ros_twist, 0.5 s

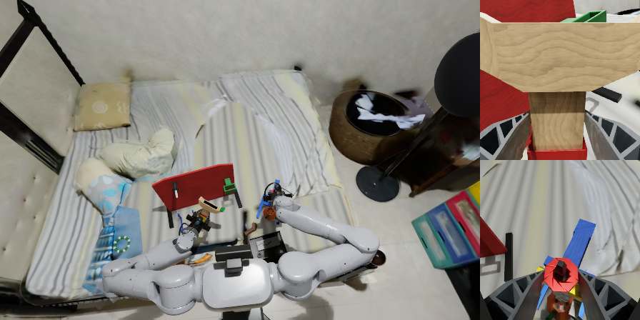R 437 -231 350, 68 -3 -73, -3 -100 1, 28. L 417 155 220, 83 -37 -42, -50 -83 -26, 44. Camera -106 -20 1524, 55 -4 -84, -10 -99 -2

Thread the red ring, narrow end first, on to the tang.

right_twist: {linear: {x: 0.000, y: 0.000, z: -0.011}, angular: {x: 0.00, y: 0.00, z: 0.00}}
right_gripper: {position: 0.000}
left_twist: {linear: {x: 0.000, y: 0.000, z: 0.000}, angular: {x: 0.00, y: 0.00, z: 0.00}}
left_gripper: {position: 0.000}
